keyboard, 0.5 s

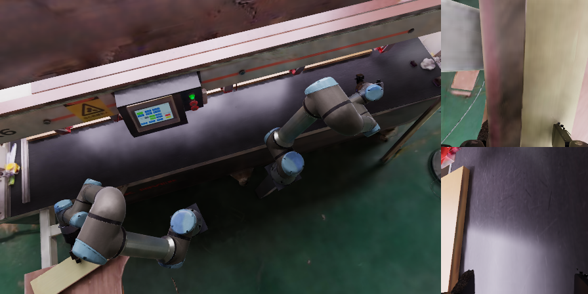R 822 1245 820, 26 75 61, 23 57 -79, 88. L -733 1370 -131, 8 60 -80, 35 -76 -54, 57. Camera 1387, 0 94 33, 100 0 0

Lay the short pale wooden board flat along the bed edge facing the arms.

R> x1 L> a2 r19 w1 x42
